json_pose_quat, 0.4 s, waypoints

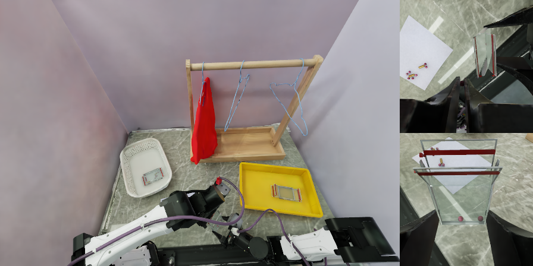R 107 10 108, 62 76 -19, 78 -63 2, 66. L 124 68 210, 32 -32 -89, -72 -69 -1, 5. Camera -53 73 893, 66 -1 -75, -5 -100 -3
{"right": {"position": [0.107, 0.010, 0.108], "rotation": [0.269, -0.695, -0.338, -0.575], "gripper": 0.066}, "left": {"position": [0.124, 0.068, 0.210], "rotation": [0.086, 0.893, -0.385, 0.218], "gripper": 0.005}}

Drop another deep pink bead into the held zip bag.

{"right": {"rotation": [0.268, -0.695, -0.339, -0.575], "gripper": 0.054}, "left": {"position": [0.127, 0.040, 0.218], "rotation": [0.098, 0.900, -0.327, 0.270], "gripper": 0.000}}
